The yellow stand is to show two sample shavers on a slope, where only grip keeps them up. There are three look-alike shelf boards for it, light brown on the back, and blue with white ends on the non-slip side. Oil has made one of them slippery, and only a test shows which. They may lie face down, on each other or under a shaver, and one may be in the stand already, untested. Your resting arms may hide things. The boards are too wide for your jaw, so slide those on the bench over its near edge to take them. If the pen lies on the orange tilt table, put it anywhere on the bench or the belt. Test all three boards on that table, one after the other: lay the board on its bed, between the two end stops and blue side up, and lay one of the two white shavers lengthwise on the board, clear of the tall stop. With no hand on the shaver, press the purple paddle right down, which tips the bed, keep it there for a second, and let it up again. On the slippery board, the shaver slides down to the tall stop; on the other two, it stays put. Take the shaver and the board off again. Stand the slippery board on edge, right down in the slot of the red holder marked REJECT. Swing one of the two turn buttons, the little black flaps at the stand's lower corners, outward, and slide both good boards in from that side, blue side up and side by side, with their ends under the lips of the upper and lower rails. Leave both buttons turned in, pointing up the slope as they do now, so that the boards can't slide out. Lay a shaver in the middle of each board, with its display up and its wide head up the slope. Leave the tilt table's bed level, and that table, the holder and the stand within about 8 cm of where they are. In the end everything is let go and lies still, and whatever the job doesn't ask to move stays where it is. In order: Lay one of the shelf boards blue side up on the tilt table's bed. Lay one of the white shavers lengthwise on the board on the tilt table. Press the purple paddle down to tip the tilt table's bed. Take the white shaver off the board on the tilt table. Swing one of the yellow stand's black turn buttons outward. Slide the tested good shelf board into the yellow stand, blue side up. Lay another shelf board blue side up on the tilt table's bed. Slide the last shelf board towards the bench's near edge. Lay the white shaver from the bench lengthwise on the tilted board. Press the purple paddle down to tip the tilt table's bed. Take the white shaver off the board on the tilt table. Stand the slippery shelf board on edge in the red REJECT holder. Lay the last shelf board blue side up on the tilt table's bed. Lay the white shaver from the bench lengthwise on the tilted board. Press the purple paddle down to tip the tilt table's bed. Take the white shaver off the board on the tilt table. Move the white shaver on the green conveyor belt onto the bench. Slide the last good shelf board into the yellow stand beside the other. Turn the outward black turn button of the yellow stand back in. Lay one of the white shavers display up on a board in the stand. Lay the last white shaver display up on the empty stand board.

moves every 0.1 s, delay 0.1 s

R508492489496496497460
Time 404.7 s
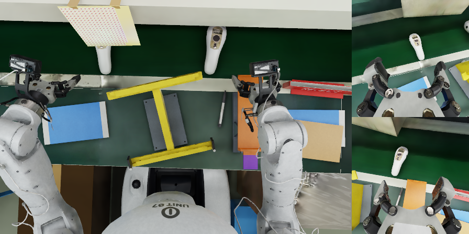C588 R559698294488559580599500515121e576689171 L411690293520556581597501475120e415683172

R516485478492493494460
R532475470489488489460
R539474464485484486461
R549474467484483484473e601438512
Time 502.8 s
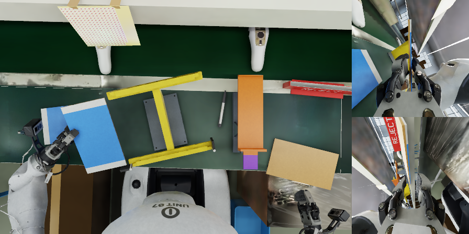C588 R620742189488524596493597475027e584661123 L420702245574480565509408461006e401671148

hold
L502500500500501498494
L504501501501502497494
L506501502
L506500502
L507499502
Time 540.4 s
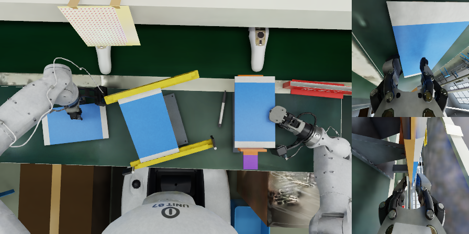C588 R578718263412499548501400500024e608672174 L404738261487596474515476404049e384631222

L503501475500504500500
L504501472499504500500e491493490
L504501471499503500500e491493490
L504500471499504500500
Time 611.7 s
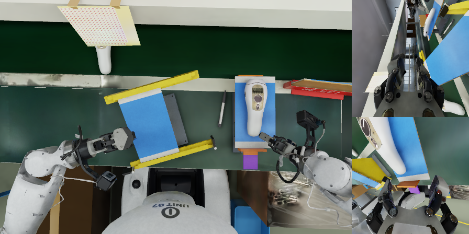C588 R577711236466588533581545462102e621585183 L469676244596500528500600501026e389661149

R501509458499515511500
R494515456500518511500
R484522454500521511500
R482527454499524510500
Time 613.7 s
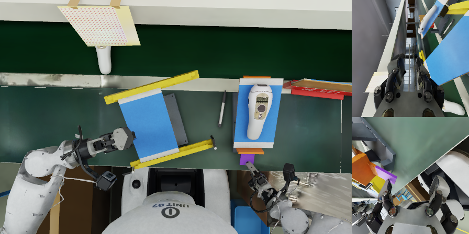C588 R568744208467576556538565434104e630626176 L469676244596500528500600501026e389661149

R502507503
R502503501
R502501501
R502501501
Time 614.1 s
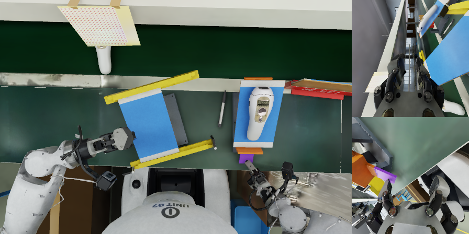C588 R568746208468576556538564434104e630628175 L469676244596500528500600501026e389661149

R502501501
R502501501
R502501501
R502501501
R502501501
R502501501
R502501501
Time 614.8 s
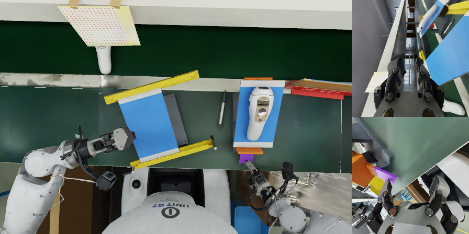C588 R568746208468576556538564434104e630628175 L469676244596500528500600501026e389661149

R502501501
R502501501
R502501501
R502501501
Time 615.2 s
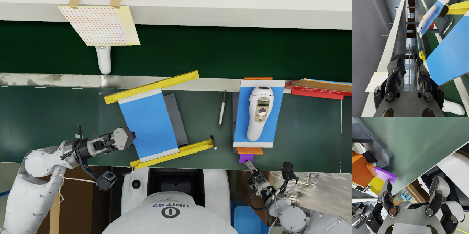C588 R568746208468576556538564434104e630628175 L469676244596500528500600501026e389661149

R502501501
R502494499
R502487497
R501482495
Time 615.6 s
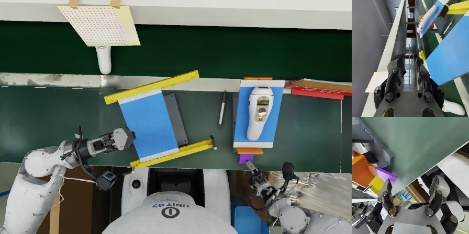C588 R569745208468576556538564434104e630627176 L469676244596500528500600501026e389661149

R500482495
R500482496
R500482497
R500483498
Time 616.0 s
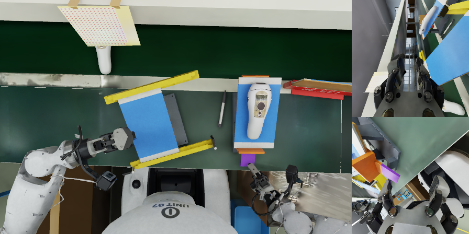C588 R569738207468576556538564434104e630620179 L469676244596500528500600501026e389661149

R500484499
R501483499
R501481499e497481518
R500479499e495480521
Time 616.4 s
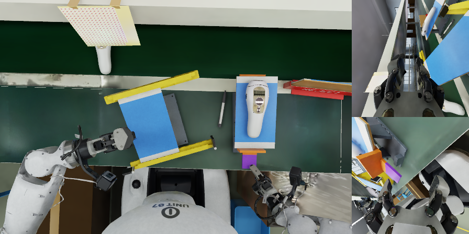C588 R569731207468576556538565434104e630614182 L469676244596500528500600501026e389661149

R499479498
R499487499
R500496500
hold
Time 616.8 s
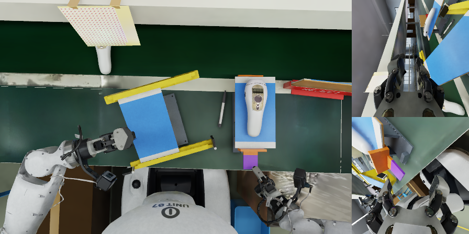C588 R569725207468576556538564434104e628608188 L469676244596500528500600501026e389661149

hold
hold
R509492510500493502500 L489498507494496497540
R518485520500485503500 L479496514488492494540
R530478537504477501500 L469498522482487493540
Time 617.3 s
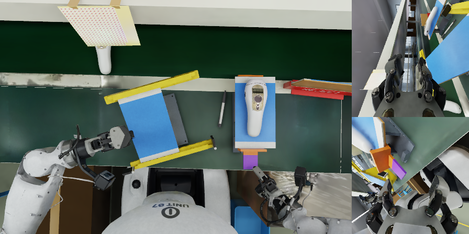C588 R570723208462576553540565435104e626603191 L467675246595498531504600495048e389661148

R532473545506472501500 L464499528478484492540
R528475549507475496500 L463502531476481491530
R519478548507479492500 L464505533476480491515
R505481548506484488500e484474502 L465506533476480491500
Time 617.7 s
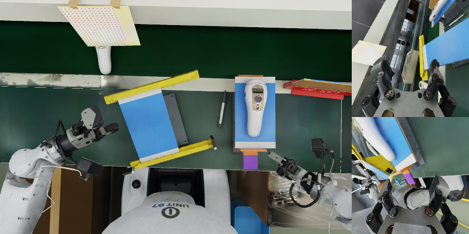C588 R580714224446574541560568457104e617587200 L452676258585501553521592466097e390660145

R499484549506488485500e484476500 L464505534477480490500
R485484555506491480500 L460506536479480488500
R477486557505493473500 L456507538480479487500e510515509
R468485555505491474500 L455510537481480487500e509517515
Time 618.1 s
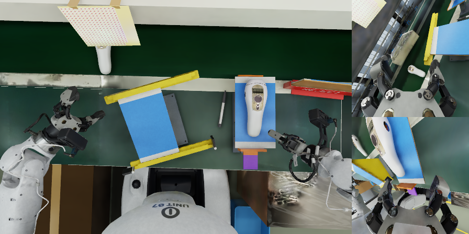C588 R581709244463585538582549470104e609577203 L437680271567511574547570447099e394664145

R467487551503488476500 L458511536482482487500
R472489543503486482500 L466514536484483487500
R477490537503485488500e479497519 L474516535484484488500
R484494526502489491500e485500513 L484523537481484490500
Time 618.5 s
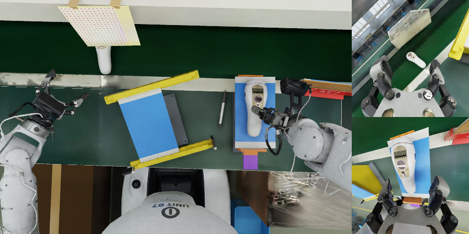C588 R572704264485591538597522486104e596571213 L421686285548522585572544447099e399671154

R484496521502492492500 L490526540479483491500e510518540
R489499510501495496500 L499527542478481492500e512517548
R495499504 L503529543477481494500
L511529543477481494500
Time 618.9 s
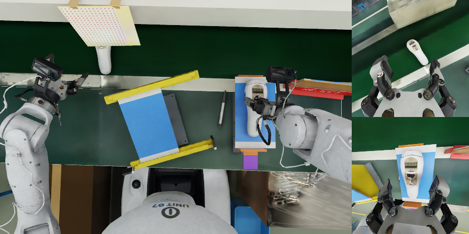C588 R567703270489591539599514496104e591571218 L416699300528546584590519460099e404678170

L513530544477480495500
L519531543477480496500
L521531543478480496500
L522527538482483497500
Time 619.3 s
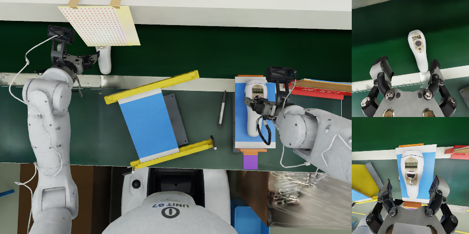C588 R567703270489591539599514496104e591571218 L420714315507573568599504486099e415680196

L521525532485486498500
L517520523489490499500
L514515517491492499500
L507507509495496499500
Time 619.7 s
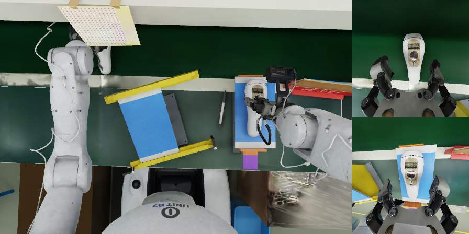C588 R567702271489591539599514496104e591571217 L427723326496585553600501505099e425674215

L504501504
hold
hold
hold
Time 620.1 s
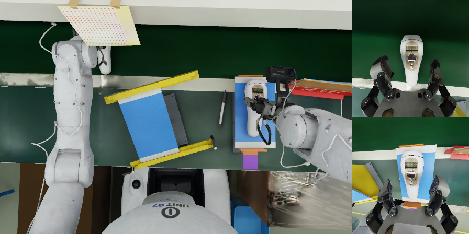C588 R567702271489591539599514496104e591572218 L429724328496586551600501507099e428672219

hold
R499512502 L501511503
R499523504 L501522505
R497531503 L501530505
R497532503 L501531506
R497528502 L502527505
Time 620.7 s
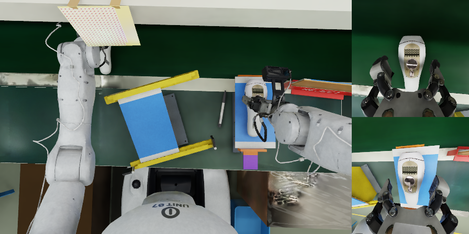C588 R567711273489591539599514496104e591577224 L429733330496586551600500507099e429671221

R498524502 L502522504
R498513501500500500460 L501512503499501500460
R498505500500500500460 L501504501499500501460
R498501500500500500460e505503499 L501499501500500501460
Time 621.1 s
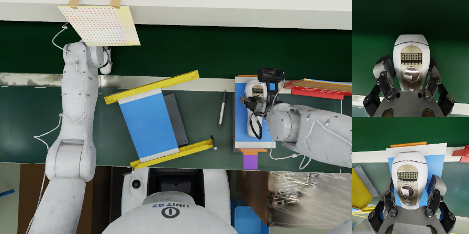C588 R566718273489591539599514496086e591584229 L429740332496587550600501507083e430668224

R499501500500500500460e505502499 L501499500501500500460
R499501500500500501460 L501499500501500500460
R500501500500500500460 L500500501500500500460
R500501500 L500499501
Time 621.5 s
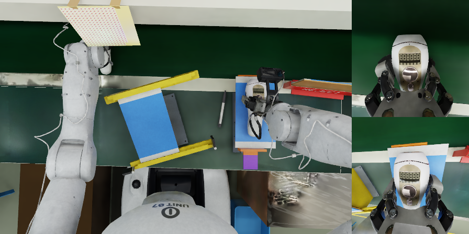C588 R566718273489591539599514496079e592584229 L429740332496586550600501507079e430668224

hold
hold
hold
hold
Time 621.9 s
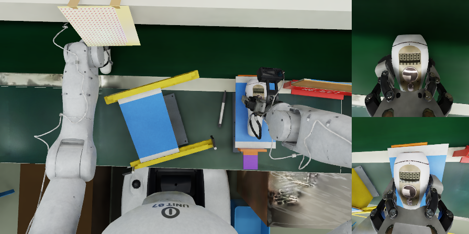C588 R566718273489591539599514496079e592584228 L429740332496586550600501507079e430668224

R500488501 L500488500
R500476503 L500475500
R500472508501501500490 L497471503
R500475510501502500490 L494475503
R501480516501504500490 L490481502
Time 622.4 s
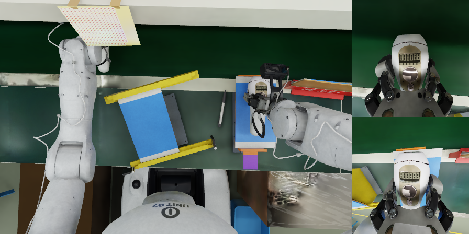C588 R566710275489591539599514495079e592579225 L429732332496587550600501507079e429669223

R501484523502504500490 L486484502501498500490
R501487539509497499490 L481487493
R502489550515490498490 L479488485500497500490
R503489558518489494490e499513512 L475494469500497500490
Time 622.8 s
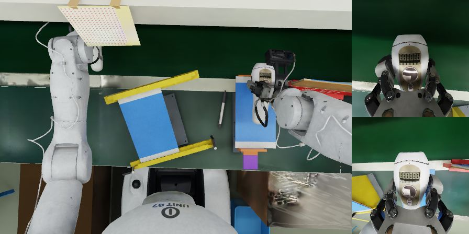C588 R567704287489588546599514498079e591577224 L424726330495586550600501509079e426670221

R503487564519491489490e494515516 L474496459501497500490
R500486562516497489490 L473503445500497501490
R499488556512502489490 L475507438500497500490
R498495547508506492490 L477510436500497500490
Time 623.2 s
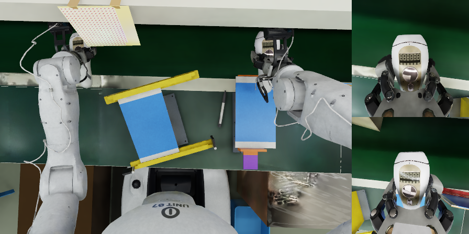C588 R570699312497576565600498507079e587583230 L414725313493586550599501513079e420678205

R497501541505508495490 L479512436
R498510532501510498490 L484511444500498500490
R498515527499510501490 L487511452
R498525522496510504490 L491508465
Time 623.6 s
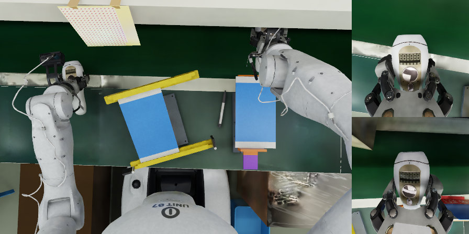C588 R570700327510573568600492494079e580590238 L407729290492586550599500516079e417684183

R499532518493509506490 L493507473e492497473
R499544512487505510490 L496502487e491497486
R499553509483501513490 L497500495
R502550504485495511490e502552509
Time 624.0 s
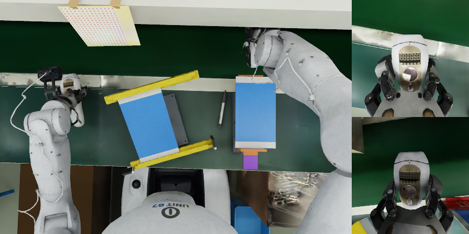C588 R570714333506583555599502486079e577604243 L405731281491586550599501516079e414683173

R501546501488490509490e502552505
R503535499491491507490
R504527498494493504490
R501513500497496502490
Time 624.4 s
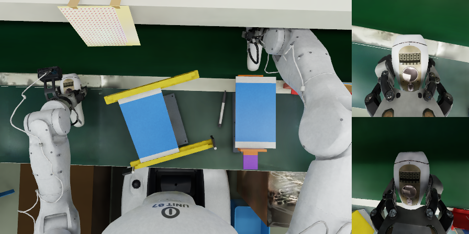C588 R570731333490591540599512497079e577622245 L405731281491586550599501516079e414683173

R499505501
R497499502
R498499501
R498500500
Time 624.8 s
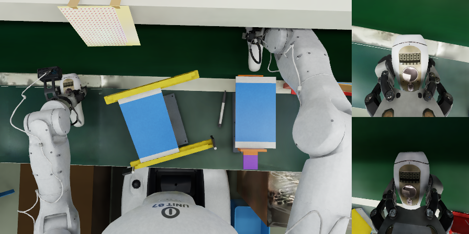C588 R571733333488592538599513499079e576626245 L405731281491586550599501516079e414683173

R498500500
R498500500
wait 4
R499507500 L500509500498499500490
R498515499 L500517500497499500490
R499519497 L501518500
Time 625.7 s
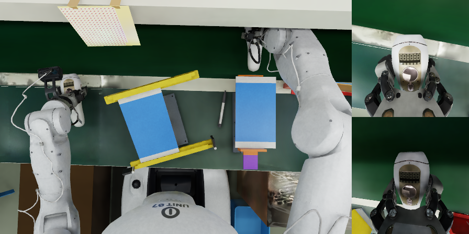C588 R570734333488591539599514499079e576628245 L405733281491587549599501517079e414683173

R500517497 L501515500498500500490
R501513499 L501514500
R500513500 L500513501
R500509499499500501514 L501509500500500500525
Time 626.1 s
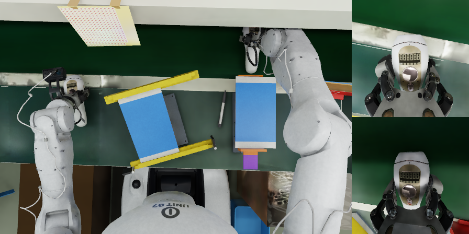C588 R570740332488591539599514499079e574633245 L405739281491588547599501517079e415683174

R500504499499500501513 L501503500500500500525
R501502499500500500511 L501501500500500500521
R500502499 L501501499499500500505
R501502498
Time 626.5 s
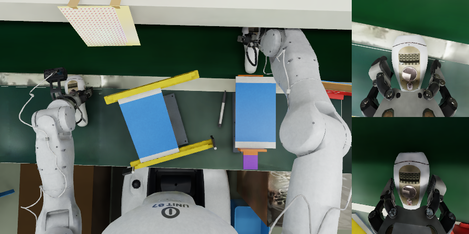C588 R569741333487591539599514499091e574636244 L405740281490588547599502517103e415684174

R501501498
R501501498
R502501499
R502500500
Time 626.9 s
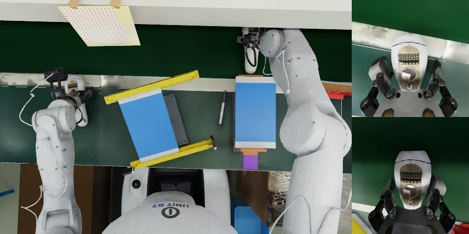C588 R569742332487591538599515500091e574636244 L405740281490588547599502517103e415684174

R502500500
hold
hold
hold
